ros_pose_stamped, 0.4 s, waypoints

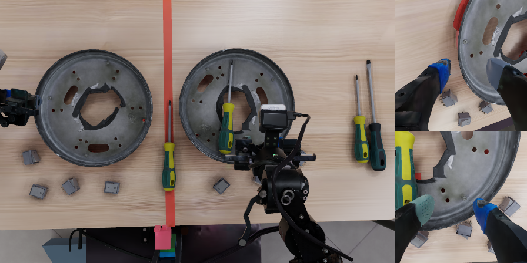R 273 -190 103, 32 -5 -95, -3 -100 5, 46. L 365 260 114, 20 -27 -94, -21 -95 23, 39. Camera 296 -39 808, 0 -4 -100, -2 -100 4
right_pose: {position: {x: 0.2733, y: -0.1899, z: 0.1033}, orientation: {x: 0.987, y: -0.009, z: 0.161, w: 0.026}}
right_gripper: {position: 0.0455}
left_pose: {position: {x: 0.3650, y: 0.2604, z: 0.1140}, orientation: {x: 0.981, y: -0.091, z: 0.112, w: 0.126}}
left_gripper: {position: 0.0390}

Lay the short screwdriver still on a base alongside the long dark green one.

right_pose: {position: {x: 0.2792, y: -0.1278, z: 0.1084}, orientation: {x: 0.984, y: -0.048, z: 0.170, w: 0.009}}
right_gripper: {position: 0.0458}
left_pose: {position: {x: 0.3653, y: 0.2604, z: 0.1143}, orientation: {x: 0.982, y: -0.088, z: 0.112, w: 0.128}}
left_gripper: {position: 0.0376}
